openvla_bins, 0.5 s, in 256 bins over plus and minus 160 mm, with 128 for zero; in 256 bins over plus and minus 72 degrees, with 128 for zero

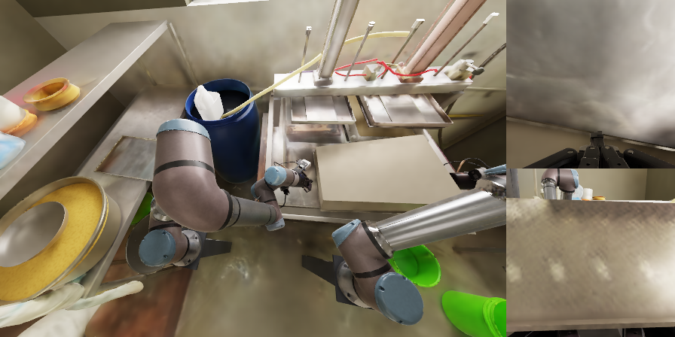R 760 62 658, -95 5 29, 9 -88 47, 46. L 305 69 762, 74 13 66, -28 -83 48, 0. Camera 768, -8 -47 -88

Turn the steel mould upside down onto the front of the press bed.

143 142 152 126 145 119 132 156 130 128 128 128 128 0
